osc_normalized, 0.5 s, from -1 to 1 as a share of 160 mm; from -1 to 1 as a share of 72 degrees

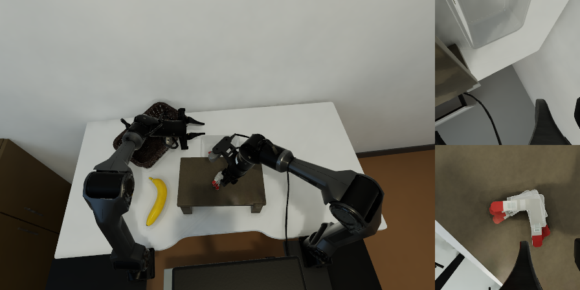R 233 -35 169, 14 21 -97, 71 -70 -5, 43. L 410 62 198, 25 -84 -48, 90 2 44, 29. Camera -108 25 924, 52 -2 -85, -7 -100 -2

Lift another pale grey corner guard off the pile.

[0.004, -0.003, 0.004, 0.000, 0.000, 0.000, 0.12, 0.000, 0.000, 0.000, 0.000, 0.000, 0.000, 0.41]
